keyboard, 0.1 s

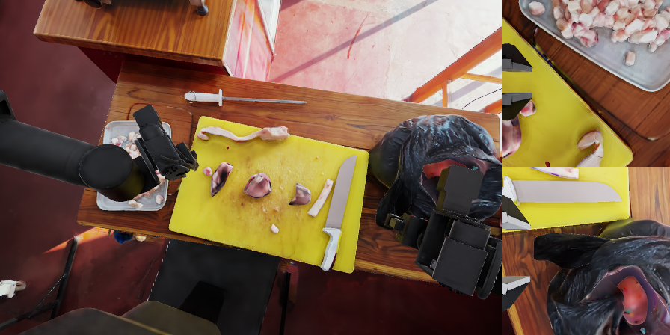R 346 548 -25, 25 96 14, 92 -19 -34, 53. L -174 651 120, 0 100 0, 85 0 53, 25. Camera 734, 0 98 19, 100 0 0

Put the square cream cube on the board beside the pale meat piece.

L> a14 f1 s1 e3 x1
